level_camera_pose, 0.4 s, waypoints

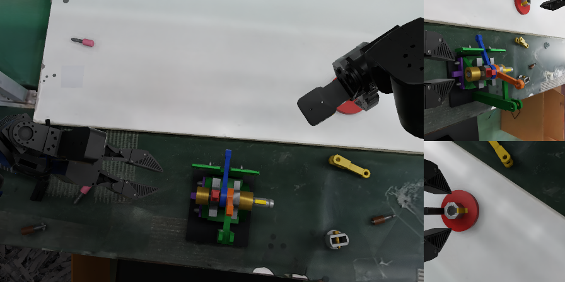R 279 795 259, 21 97 14, -53 -1 85, 52. L -109 759 74, 70 70 -14, -20 0 -98, 28. Camera 893, 0 98 19, 100 0 0
R570699315521597514447499585052 L473690269570570486480500402028

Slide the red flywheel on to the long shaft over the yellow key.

R572701316522597514446500584053 L473690269569571486480500402029
